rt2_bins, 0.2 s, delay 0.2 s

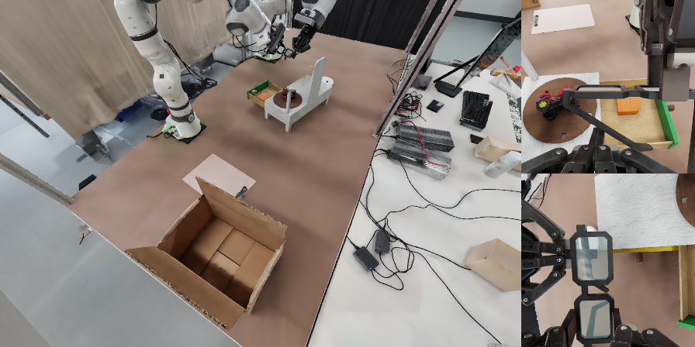R 313 11 330, 23 66 -71, -23 -67 -70, 40. L 389 34 299, -25 -65 -72, -94 34 2, 0. Camera 853 -1111 864, -31 50 -81, 86 51 -2

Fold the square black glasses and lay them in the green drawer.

0 128 128 128 128 128 128 255 125 123 134 128 128 128 254
